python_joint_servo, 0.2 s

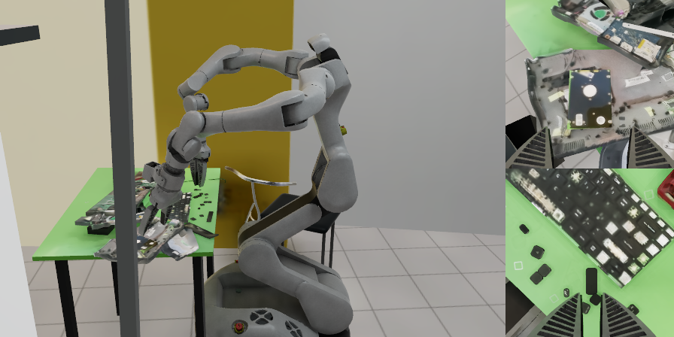R joints 28 -27 -113 -89 133 -66 -33, 310 -79 60, 0 0 -100, 72 -70 -1, 20. L joints -16 82 96 -98 -60 50 -29, 422 395 99, 36 -23 -91, -57 -82 -2, 86. Base. Camera 145 1843 822, -3 -94 -34, -100 3 0
right.servo_j([0.484, -0.474, -1.978, -1.560, 2.330, -1.156, -0.581])
right.gripper.move(0.020)
left.servo_j([-0.272, 1.430, 1.669, -1.712, -1.050, 0.880, -0.513])
left.gripper.move(0.086)
base.move(0.000, 0.000, 0.000)

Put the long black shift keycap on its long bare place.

right.servo_j([0.465, -0.462, -1.978, -1.539, 2.303, -1.150, -0.566])
right.gripper.move(0.021)
left.gripper.move(0.088)
